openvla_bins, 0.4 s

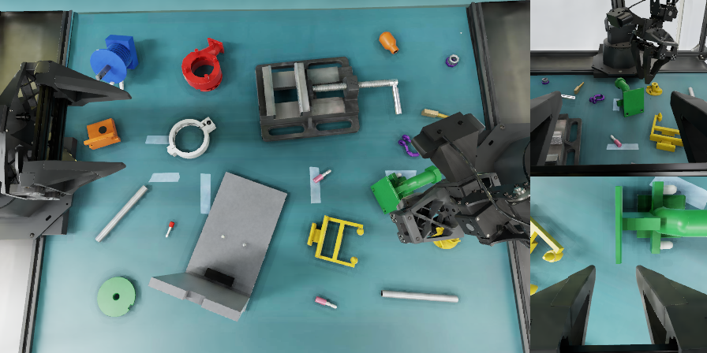R 232 45 570, -18 4 98, 91 -37 19, 28. L -167 -53 401, 100 -1 -1, 1 98 -22, 78. Camera 673, -2 -23 -97

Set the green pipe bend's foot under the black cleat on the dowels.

128 129 137 130 128 129 91 128 128 128 128 128 128 255
